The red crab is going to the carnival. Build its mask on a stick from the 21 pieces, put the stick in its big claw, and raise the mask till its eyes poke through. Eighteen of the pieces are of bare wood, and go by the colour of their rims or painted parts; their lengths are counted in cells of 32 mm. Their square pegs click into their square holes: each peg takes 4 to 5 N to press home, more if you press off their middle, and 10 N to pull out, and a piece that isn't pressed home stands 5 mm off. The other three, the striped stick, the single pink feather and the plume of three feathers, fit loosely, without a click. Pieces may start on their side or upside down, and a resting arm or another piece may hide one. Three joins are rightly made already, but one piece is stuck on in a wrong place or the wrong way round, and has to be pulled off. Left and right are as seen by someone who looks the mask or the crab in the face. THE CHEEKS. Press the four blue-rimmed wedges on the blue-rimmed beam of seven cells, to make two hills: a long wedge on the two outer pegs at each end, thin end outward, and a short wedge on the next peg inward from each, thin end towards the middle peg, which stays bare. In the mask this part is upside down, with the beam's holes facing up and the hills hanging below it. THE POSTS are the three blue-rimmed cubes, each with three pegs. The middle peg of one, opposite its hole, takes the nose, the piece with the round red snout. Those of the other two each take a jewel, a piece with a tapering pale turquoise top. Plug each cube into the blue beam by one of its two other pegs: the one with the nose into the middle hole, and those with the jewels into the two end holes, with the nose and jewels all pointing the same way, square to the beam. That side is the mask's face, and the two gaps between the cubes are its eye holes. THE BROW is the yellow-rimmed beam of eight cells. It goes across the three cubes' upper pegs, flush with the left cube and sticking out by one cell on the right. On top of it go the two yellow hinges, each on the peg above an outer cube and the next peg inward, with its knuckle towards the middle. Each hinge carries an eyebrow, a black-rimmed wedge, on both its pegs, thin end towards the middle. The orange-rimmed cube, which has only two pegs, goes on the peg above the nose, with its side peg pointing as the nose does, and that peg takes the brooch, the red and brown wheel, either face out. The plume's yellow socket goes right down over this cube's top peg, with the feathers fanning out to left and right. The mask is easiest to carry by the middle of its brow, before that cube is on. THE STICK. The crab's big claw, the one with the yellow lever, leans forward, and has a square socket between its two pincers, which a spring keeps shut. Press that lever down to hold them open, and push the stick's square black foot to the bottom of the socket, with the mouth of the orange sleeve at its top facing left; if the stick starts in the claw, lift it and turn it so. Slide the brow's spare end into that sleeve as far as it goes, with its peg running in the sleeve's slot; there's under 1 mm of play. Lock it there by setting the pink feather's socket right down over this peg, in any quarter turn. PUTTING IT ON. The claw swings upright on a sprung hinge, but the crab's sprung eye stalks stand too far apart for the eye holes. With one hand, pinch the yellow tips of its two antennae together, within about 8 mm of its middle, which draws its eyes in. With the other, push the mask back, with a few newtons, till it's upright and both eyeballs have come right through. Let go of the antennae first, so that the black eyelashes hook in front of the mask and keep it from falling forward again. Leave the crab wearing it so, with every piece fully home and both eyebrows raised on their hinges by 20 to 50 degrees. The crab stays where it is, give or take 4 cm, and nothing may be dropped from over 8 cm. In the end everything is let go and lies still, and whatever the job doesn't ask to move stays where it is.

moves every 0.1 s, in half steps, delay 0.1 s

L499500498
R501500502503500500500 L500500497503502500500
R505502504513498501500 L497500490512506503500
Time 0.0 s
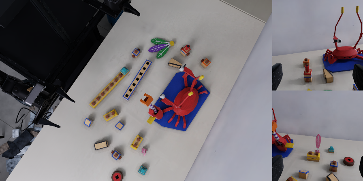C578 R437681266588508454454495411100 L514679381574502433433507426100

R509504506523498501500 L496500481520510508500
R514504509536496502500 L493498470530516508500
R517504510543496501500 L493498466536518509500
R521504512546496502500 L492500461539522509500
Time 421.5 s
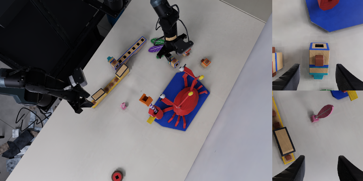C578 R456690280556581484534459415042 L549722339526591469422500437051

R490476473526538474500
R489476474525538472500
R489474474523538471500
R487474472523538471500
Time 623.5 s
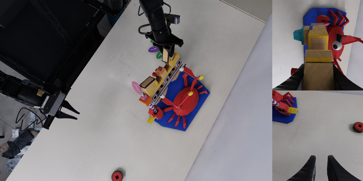C578 R447683265572560466458498409015 L535684328536585462571449453031

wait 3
L499500498
L500500500500500500514
L500500500500500500512
L500500500500500500510
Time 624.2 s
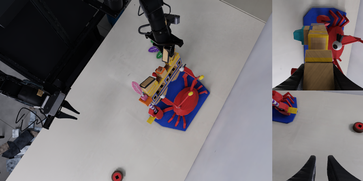C578 R447683265572560466458498409015 L535684328536585462571449451037

L506494505
L507490507497494500500
L507490507497494500500
L507490507497494500500
L507488507
L504480512
L499472516
L492456523497498500500
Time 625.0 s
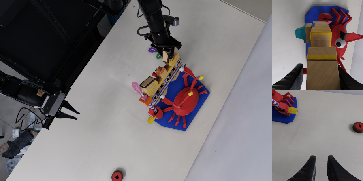C578 R447683265572560466458498409015 L534685327535586463570450450042

L485442528498500497500
L479438530500508493500
L475440528502516489500
L476448525506526484500
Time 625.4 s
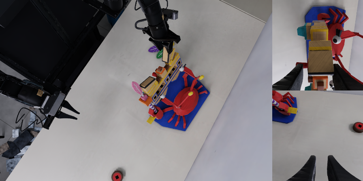C578 R447683265572560466458498409015 L531678330536585462568448448042

L479454522508532480500
L483462517511536477509
L483468514512538476509
L485474511514538478500
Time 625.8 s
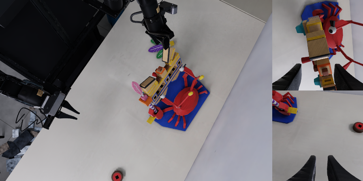C578 R447683265572560466458498409015 L527672332536583459548445432050

L487476507514538478500
L490478503514538478500
L492478499514538478500
L493478497514536478500
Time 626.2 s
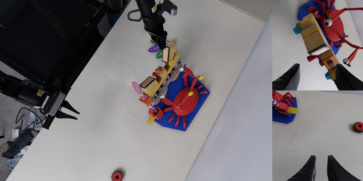C578 R447683265572560466458498409015 L525670332536583457525447419051

L494480495515536477500
L494484492516536478500
L496490491516538478500
L497494490519538479500
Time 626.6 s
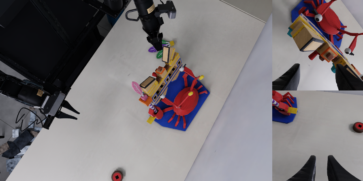C578 R447683265572560466458498409015 L524668330536582456503452412051

L496496488519536479500
L497494485518536480500
L498494487516536478500
L498494487516538478500
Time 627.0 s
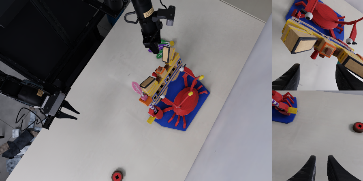C578 R447683265572560466458498409015 L523668327536583456475463410051

L498496487516536478500
L497496485519536479500
L497496485519536479500
L497496485518536480500
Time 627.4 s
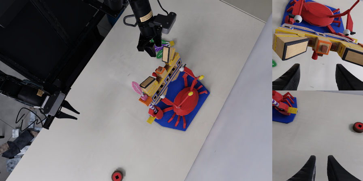C578 R447683265572560466458498409015 L522668324535583456454475415051

L497496485516536478500
L497498485516536478500
L497498485516536478500
L497498485518536480500
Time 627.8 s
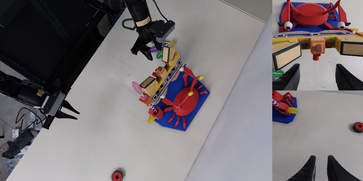C578 R447683265572560466458498409015 L520668320535583457434489426051

L496496484518538480500
L496496484516538478500
L496496484516536478500
L497498485516536478500
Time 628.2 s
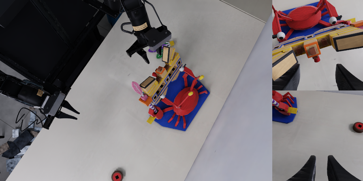C578 R447683265572560466458498409015 L518669316534583457417505445051

L495498486516536478500
L495498486518536480500
L494498485518536480500
L496498484515536480500
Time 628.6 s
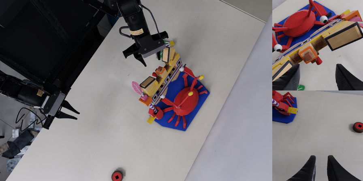C578 R447683265572560466458498409015 L517669313534584457408520466051

L494500485515536480500
L494498485515536480500
L494498482515536480500
L494498485516536478500
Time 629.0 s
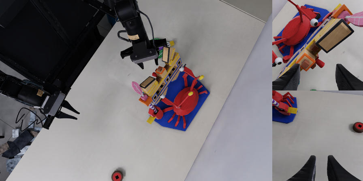C578 R447683265572560466458498409015 L515670309533584457406532490051

L494498485516536478500
L492500486518536480500
L492500486516536481500
L492500486516536481500
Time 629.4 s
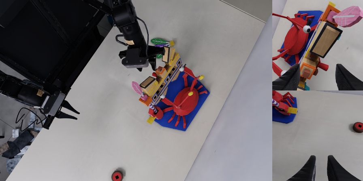C578 R447683265572560466458498409015 L513671306533585458411542515051

L492498486515536480500
L494500485515534480500
L494502485513534481500
L499506486511526485500
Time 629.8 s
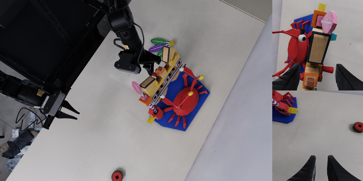C578 R447683265572560466458498409015 L511672303533585458420548535051

L505508489507516490500
L507508490503510493500
L507504493502504496500
L509504491
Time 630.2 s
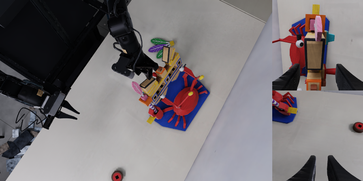C578 R447683265572560466458498409015 L510675301532585459428550548051

L510506493499500498500
L510504493
L511500495
L510500497
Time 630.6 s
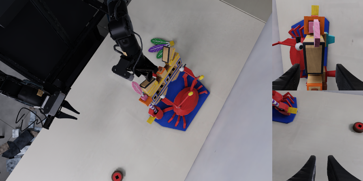C578 R447683265572560466458498409015 L510676300532585459429550549051

L510498500
L511496502
L511496502
L508496501
L507498503
L508498501
L508496501
L507496503
L507496503
L508498501
L508498501
L508496501
L508496501
L514502499496494501500
L522506496493492500500
L524516492496492501500
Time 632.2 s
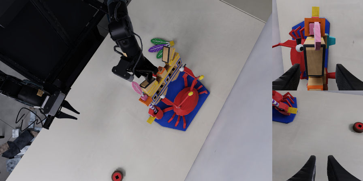C578 R447683265572560466458498409015 L511677299532585458429551549051

L525520490496492501500
L520522490497494500500
L517518493497494500500
L515514494498494501500
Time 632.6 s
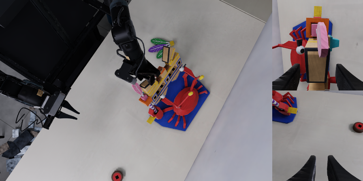C578 R447683265572560466458498409015 L513680297533584458429552548051

L514512495497494502500
L514512495497494502500
L514512495497494502500
L512512496
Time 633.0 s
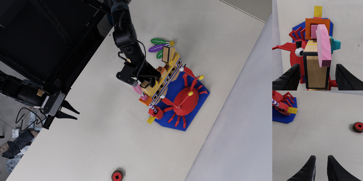C578 R447683265572560466458498409015 L514683296533584458429552547051

L510512497
L509506499
L508502501
L510500503498494501460
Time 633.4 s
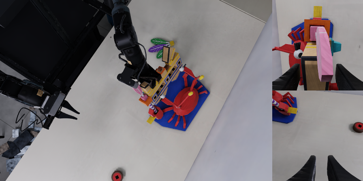C578 R447683265572560466458498409015 L514684295533584458429552547051

L510498503498494501460
L508498501498496501464
L508500504498494501469
L508502504498496501469
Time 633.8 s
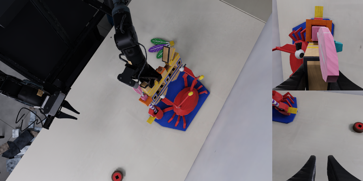C578 R447683265572560466458498409015 L515684295534584457429552547031

L506502505498496501469
L508502504
L508502504
L506502505
L505500504
L505502504
L508502504
L508502504
L508500504
L508500504
L508502504
L508502504
L508502504
L505500504
L505500504497498502490
L502500503494500505490
L502498503487508509490
L501496504482516513490
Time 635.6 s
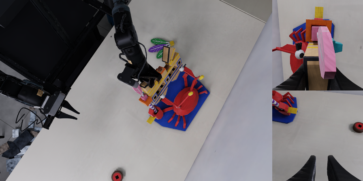C578 R447683265572560466458498409015 L514684295532583454429553547031

L501494504476518518490
L499494506473520517490
L499494506473520517490
L499496506473522517490
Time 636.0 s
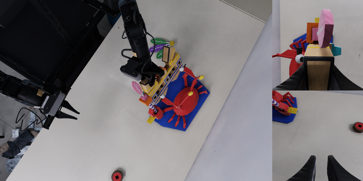C578 R447683265572560466458498409015 L514683296518578440429552547031

L500496507471522518490
L500496507471522518490
L500496507473520517490
L499496506473520517490
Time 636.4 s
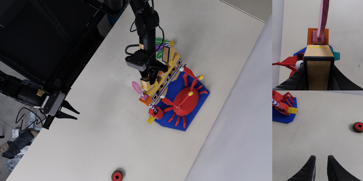C578 R447683265572560466458498409015 L515682298502569427429552547031

L498498504479516512490
L500498503484512509490
L501500502492506506490
L500500500495504504490
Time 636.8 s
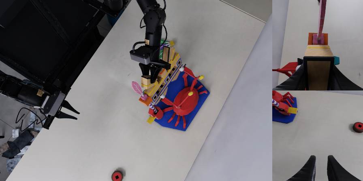C578 R447683265572560466458498409015 L515682298493561421429552547031

hold
hold
hold
hold
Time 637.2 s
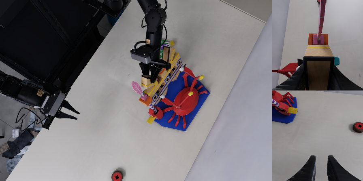C578 R447683265572560466458498409015 L515682298493561421429552547031

hold
hold
hold
hold
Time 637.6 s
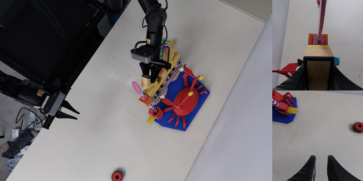C578 R447683265572560466458498409015 L515682298492560421429552547031

R504500499499498498500
R510498500 L500500500502498499490
R535502504498492497500 L500500500502498499521
R559508507498488494500 L500500500502498499521
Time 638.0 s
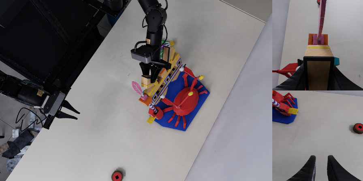C578 R447682265573560466459497409015 L515682298492560421429552547032

R574514518505486494485 L501500502502500499517
R578520530513486493485 L498496501
R568522533514488495500 L497492502
R561516544518488494500 L499488508
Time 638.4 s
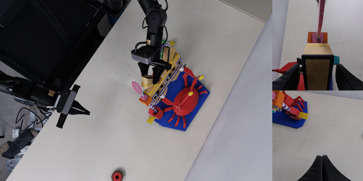C578 R458685268577559474467500406000 L515683298492561421429552547051

R561510557521488492500 L498484514
R558508560523488491500 L498480518
R556502564523488491500 L497472527
R556498568522488489500 L497464534500498500500
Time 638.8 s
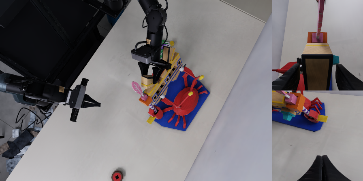C578 R468687278581558487476513404000 L516682299492561421429552547051

R553496568519488489500 L498462536
R552492569519490489500 L499458530502492506500
R551490571519490489500 L501456526504488509500
R549488571518490487500 L501452522505484511500
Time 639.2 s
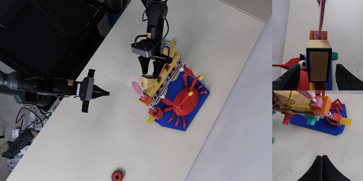C578 R476687289583555498483522404000 L516678303493562422428552547051

R549488571515492487500 L505444514504480512500
R550488570515496487500 L509442509504476512500
R549488568511496487500 L509442506502474513500
R551492564506500488500 L508444504502472513500
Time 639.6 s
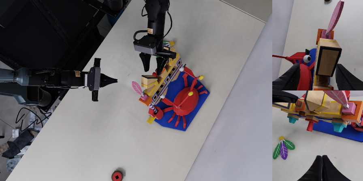C578 R484684302587549509491533406000 L518672304498564423420546540051

R554496562503504488500 L505442504502470513500
R554498558502504489500 L505444504501470512500
R557506552499510488500 L511446505499470513540
R563512551495512489500 L513448505499468513540
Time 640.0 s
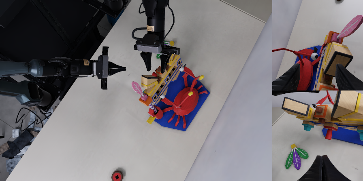C578 R493683314590541511494537407000 L521665304507566425412539526066

R560516543493514490500 L513452505498470511533
R563524533487518492500 L515458504498468511514
R567532528483520493500 L517464503498466511505
R560532518481520494500 L517468503498470511500
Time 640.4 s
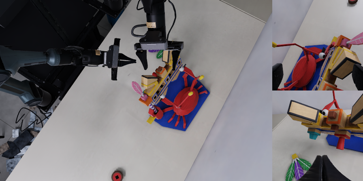C578 R503686321593537503489534407000 L523659304515565426407535512098

R560538508479522495500 L518474502498468511500
R564544503477522495500 L523476501497466512500
R559544500479520495500 L520478500497468510500
R555550495477520495500 L522480499495468511500
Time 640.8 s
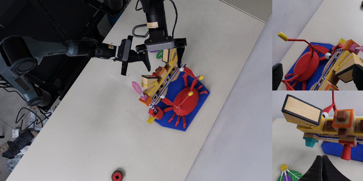C578 R514692325594533489480524405000 L527656303523566429404529496098

R557554491475522493500 L523484498495466511500
R552550490477520495500 L522484499495470511500
R551556485477520495500 L524488500495468511500
R552560483475520493500 L526488499494466509500
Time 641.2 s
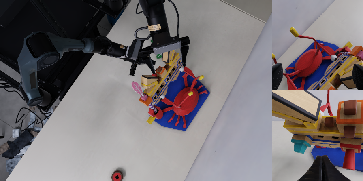C578 R524700324593527475471514405000 L531655302531567432405524480098

R542554482478518494500 L523488498494468509500
R539550479480516497500 L526490496493464507500
R541544475483514497500 L531492495491460509500
R531528478488510497500 L523490498492468506500
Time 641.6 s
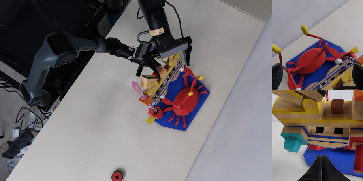C578 R531709323591521465464505407000 L535656301539568437409518464098

R522520476492508499500 L526490499490466507500
R519512479494504499500 L528490495487462507500
R514508482 L534490493483456507500
R509506486 L534490493484456504500
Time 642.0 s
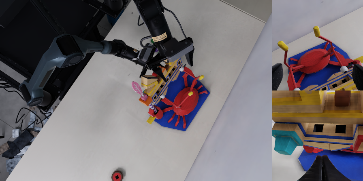C578 R535712320591518462461503408000 L539658299547567443416513447098

R506506491 L525488497487468502500
R504506495 L520484498487472502500
R501506494 L519482499486474501500
R501508494 L519480499486472501500
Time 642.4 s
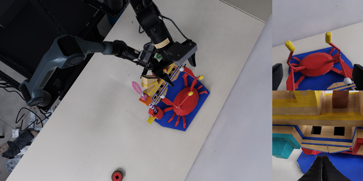C578 R536712320590518461460503408000 L544659297555565448428507431098

R501508494 L514482499487476499500
R501508494 L514482499487478499500
R501508494 L516482498486476501500
R501508494 L513480501487480499500
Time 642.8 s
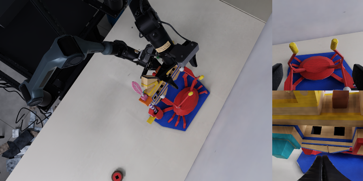C578 R536712320590518461460503408000 L546659296560564451435503424098

R501508494 L510480503489484498500
R501504494 L506480505492488499500
L505478504493492497500
L504478505495494496500
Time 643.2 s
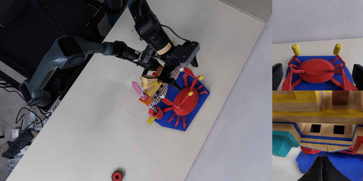C578 R536712319590518461460502408000 L547659296563562454440500420098

L501480504495496496500
L501480504495496496500
L501480504496496498500
L501480504496496498500
